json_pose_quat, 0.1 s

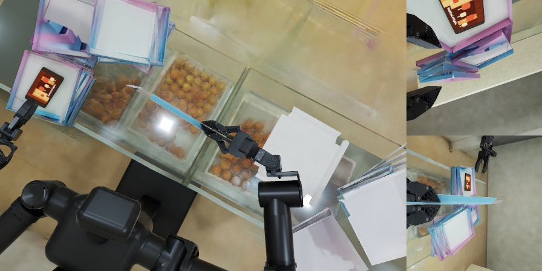R 433 -125 414, 5 93 -35, 100 -4 3, 3. L 211 516 237, 97 0 -26, 24 -34 91, 67. Camera 363 -149 1325, 4 2 -100, 47 -88 0
{"right": {"position": [0.433, -0.125, 0.414], "rotation": [0.383, -0.588, -0.575, -0.420], "gripper": 0.003}, "left": {"position": [0.211, 0.516, 0.237], "rotation": [0.349, 0.651, 0.455, 0.498], "gripper": 0.067}}

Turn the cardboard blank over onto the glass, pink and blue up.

{"right": {"position": [0.419, -0.105, 0.421], "rotation": [0.347, -0.585, -0.650, -0.339], "gripper": 0.000}, "left": {"rotation": [0.349, 0.651, 0.456, 0.497], "gripper": 0.068}}
